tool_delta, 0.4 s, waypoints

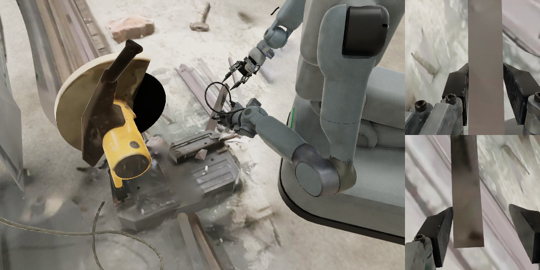R 115 990 1144, -71 60 -38, -69 -68 22, 52. L 54 1009 943, -43 66 62, 71 67 -21, 29. Camera 1096, 0 76 65, 100 0 0

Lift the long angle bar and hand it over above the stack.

R515525436503500501501 L508489487499500500471
